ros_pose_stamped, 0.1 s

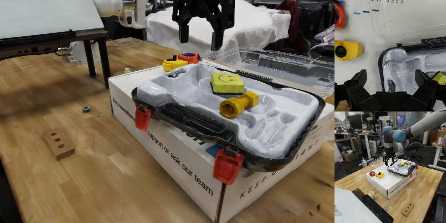R 623 -129 216, 0 0 -100, -17 -99 0, 85. Camera 208 -388 331, 66 56 -51, 64 -77 -1
pose: {position: {x: 0.6231, y: -0.1288, z: 0.2159}, orientation: {x: 0.997, y: -0.083, z: 0.000, w: 0.002}}
gripper: {position: 0.0848}

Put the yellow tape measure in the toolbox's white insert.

pose: {position: {x: 0.6671, y: -0.0388, z: 0.1956}, orientation: {x: 0.994, y: -0.105, z: 0.000, w: 0.002}}
gripper: {position: 0.0846}
